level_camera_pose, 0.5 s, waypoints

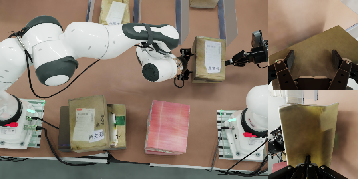R 441 1054 480, -92 36 -13, 37 93 -3, 0. L 282 1071 488, 62 68 40, 5 -54 84, 80. Camera 1160, 1 95 31, 100 -1 0
R610764370408536487537593497000 L570768372562568540505446584080

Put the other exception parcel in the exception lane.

R603765369406532484532595497000 L577765371567563538503446584079
